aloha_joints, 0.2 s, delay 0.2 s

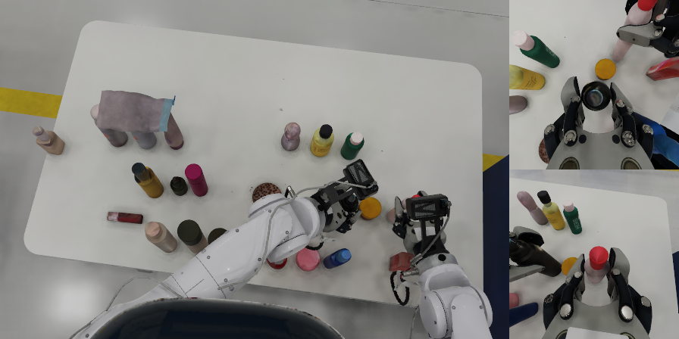R joints -92 -63 89 -97 -65 -8 13, 466 -310 98, 90 19 -40, 20 -98 0, 37. L joints 44 -99 -38 -59 72 -12 -37, 458 -198 83, 37 -65 -67, -87 -50 0, 48. Camera 207 -14 1067, 30 2 -95, 6 -100 0
[0.766, -1.727, -0.666, -1.023, 1.260, -0.205, -0.647, 0.41, -1.601, -1.091, 1.552, -1.690, -1.128, -0.132, 0.219, 0.32]

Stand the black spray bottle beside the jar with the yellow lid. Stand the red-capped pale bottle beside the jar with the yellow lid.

[0.774, -1.715, -0.668, -1.053, 1.258, -0.203, -0.663, 0.54, -1.615, -1.089, 1.558, -1.706, -1.124, -0.131, 0.229, 0.42]
